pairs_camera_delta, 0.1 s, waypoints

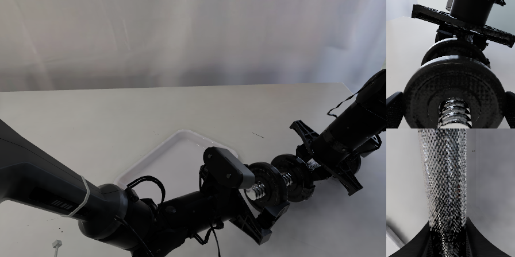R 228 95 535, -25 65 72, 44 73 -51, 25. L 121 107 462, 84 -14 53, 51 51 -69, 95. Camera 462, -4 -79 -61

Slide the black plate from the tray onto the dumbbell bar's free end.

R: position x=+1 y=-2 z=+1 rotation rx=+0.7 ry=+0.1 rz=-0.2 grip=-25 | L: position x=+2 y=+1 z=+2 rotation rx=-0.6 ry=-0.4 rz=+0.3 grip=-41
